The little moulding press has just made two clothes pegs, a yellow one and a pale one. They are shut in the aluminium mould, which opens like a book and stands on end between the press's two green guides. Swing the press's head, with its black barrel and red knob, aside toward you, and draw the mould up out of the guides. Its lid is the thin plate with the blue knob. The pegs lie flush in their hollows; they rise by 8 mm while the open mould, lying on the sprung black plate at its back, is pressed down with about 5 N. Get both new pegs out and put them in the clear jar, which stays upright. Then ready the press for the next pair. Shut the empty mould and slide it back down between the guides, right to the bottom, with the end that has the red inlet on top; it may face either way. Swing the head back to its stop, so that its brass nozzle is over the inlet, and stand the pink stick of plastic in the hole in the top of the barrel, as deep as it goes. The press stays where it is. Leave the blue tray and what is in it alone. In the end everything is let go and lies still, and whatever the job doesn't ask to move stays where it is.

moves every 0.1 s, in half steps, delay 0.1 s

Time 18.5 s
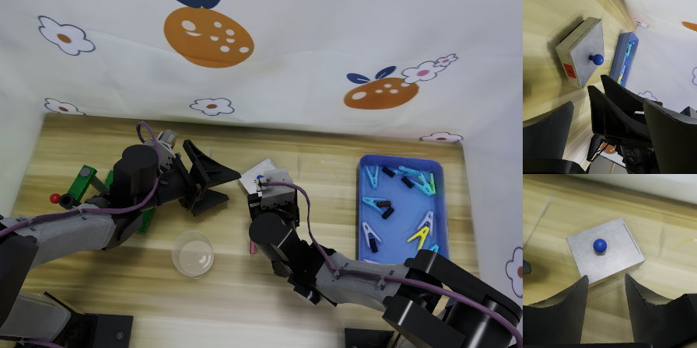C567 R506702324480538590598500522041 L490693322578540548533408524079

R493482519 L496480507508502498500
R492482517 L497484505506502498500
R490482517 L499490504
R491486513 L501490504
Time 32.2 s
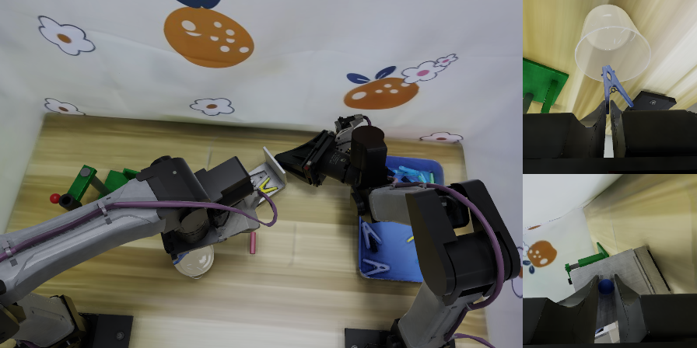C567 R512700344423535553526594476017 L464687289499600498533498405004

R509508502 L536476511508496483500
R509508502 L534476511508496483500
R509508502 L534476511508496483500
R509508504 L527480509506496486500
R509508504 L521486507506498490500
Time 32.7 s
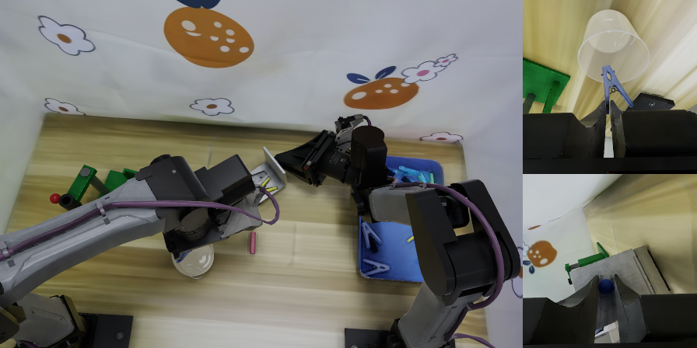C567 R512700344423535553526594476017 L467686290502600500534499406004

R509508502 L513490503502500493500
R509508502 L506494500
R509508504 L504496501
R509508502
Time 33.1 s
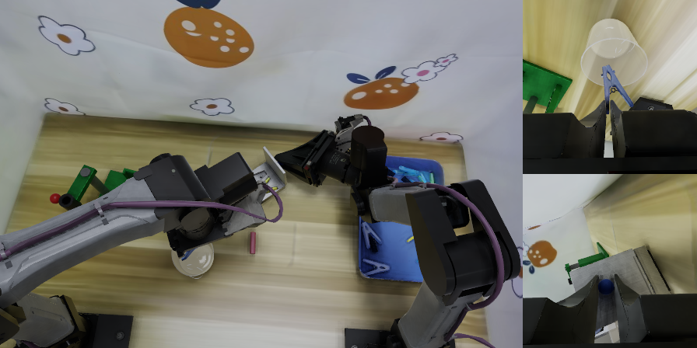C567 R512700344423535553526594476017 L468685290504600501534500406004

R509508502
R509508502
R509508504
R509508504
R509508502
R509508502
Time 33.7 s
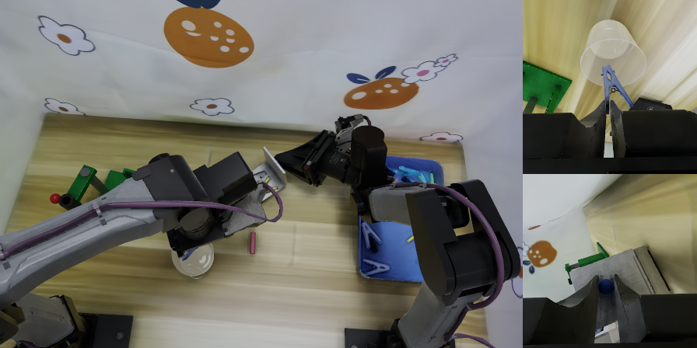C567 R512700344423535553526594476017 L468685290505600501534499406004

R509508504
R509508504 L499512498
R509508502 L499524496
R509508502 L494548493
R509508502 L484570486496500507500
R509508502 L481584483494500510500
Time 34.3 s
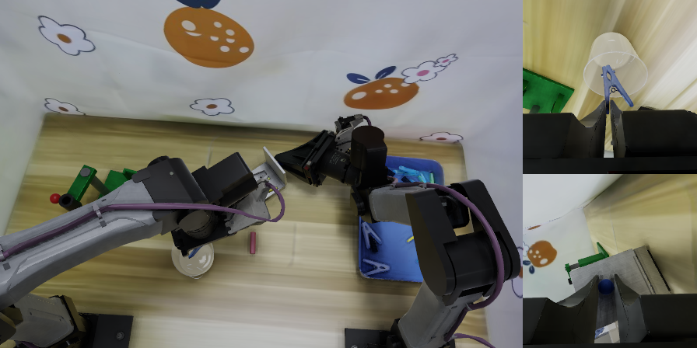C567 R512700344423535553526594476017 L471691292510599504534501406004

R509508502 L479588483494500510500
R509508502 L479576483493500512500
R509508504 L477566484491500513500
R509508504 L479550485493500512500
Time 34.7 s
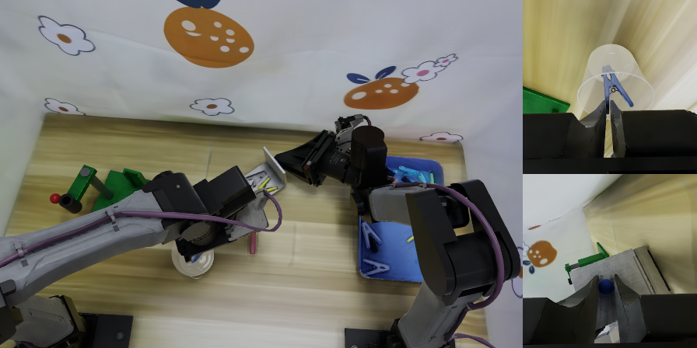C567 R512700344423535553526594476017 L471698292511599505534501406004

R509508502 L479542483491500513500
R509508502 L479534485491500513500
R509508502 L479532485493500512500
R509508502 L479532485493500512500
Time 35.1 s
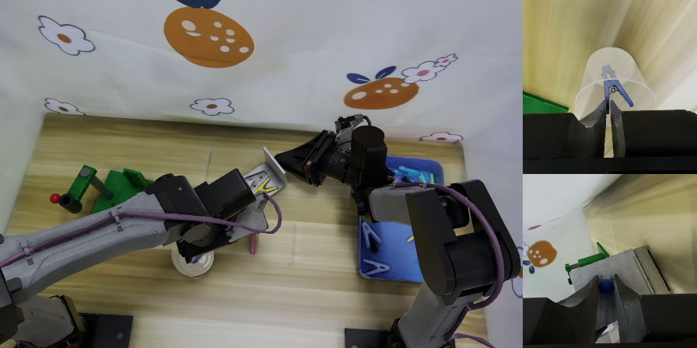C567 R512700344423535553526594476017 L471700291511599504534501406004

R509508504 L479530485493500512500
R509508504 L484524488494500510518
R509508502 L492512494498498507518
R509508502 L495506497499498504511
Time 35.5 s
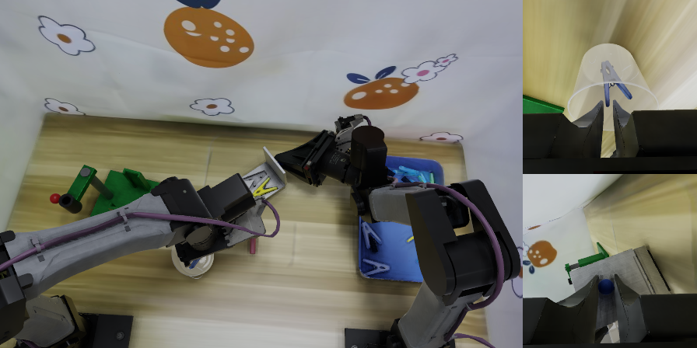C567 R512700344423535553526594476017 L468703290506600501534499406022

R509508502
R509508504
R509508504
R509508502 L498478501
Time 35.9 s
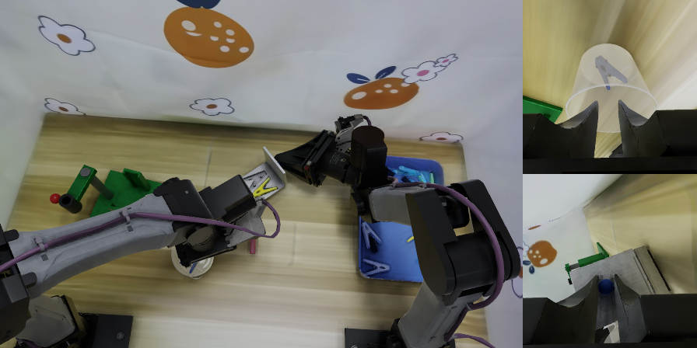C567 R512700344423535553526594476017 L468703289505600501534499406022

R509508502 L498456501
R509508502 L512426513504500493506
R509508502 L533404530511498480506
R509508502 L551414550520494466500
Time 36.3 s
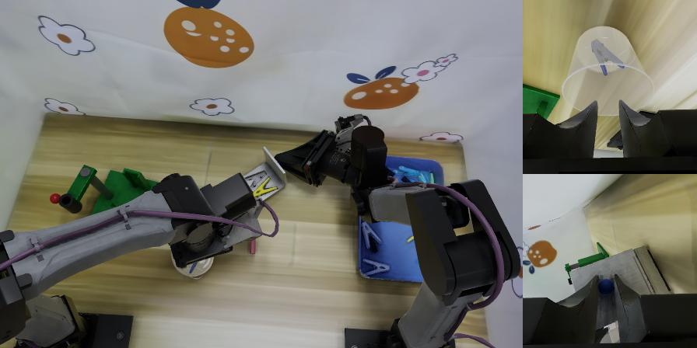C567 R512700344423535553526594476017 L468697289502600499534498406027

R509508504 L561430564525492456500
R509508504 L561454572526488451500
R509508504 L561468572525488449500
R509508502 L555484566523488450500
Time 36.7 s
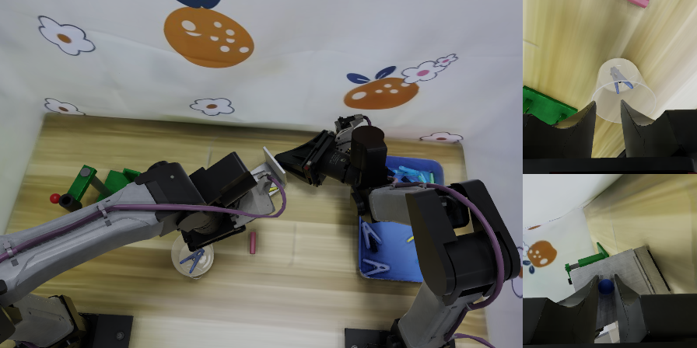C567 R512700344423535553526594476017 L481692301529594517540504408027

R509508502 L545502556519488455500
R509508502 L542512553517488458500
R509508502 L542514553515488458500
R509508504 L542510555517488456500
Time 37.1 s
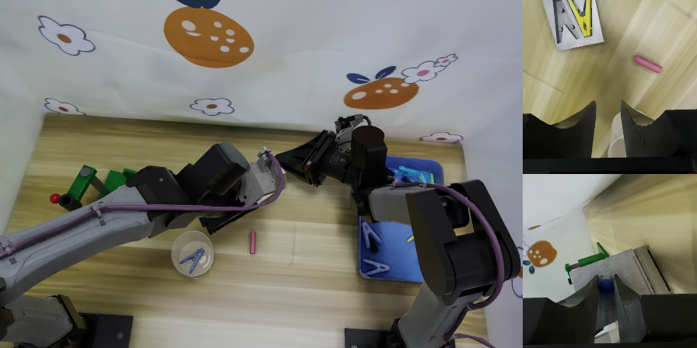C567 R512700344423535553526594476017 L489696310547583529546505411027

R509508504 L542508555517488456500
R509508504 L522506533507492473500
R509508502 L518510528504494478500
R509508502 L527510536506494476500
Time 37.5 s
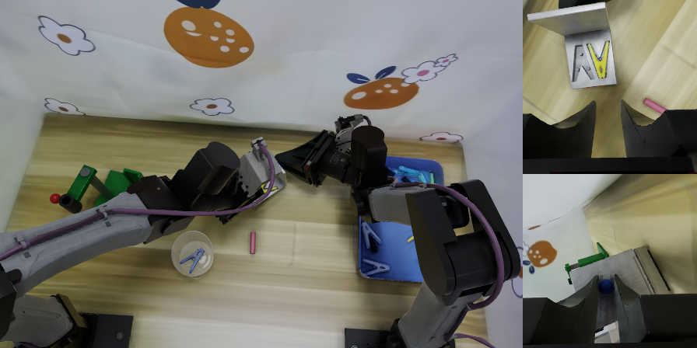C567 R512700344423535553526594476017 L497698318561568539551504414027

R509508502 L525510539508492475500
R509508504 L511512524502494485500
R509508504 L507512519501496489500
R509508502 L508510521503496487500
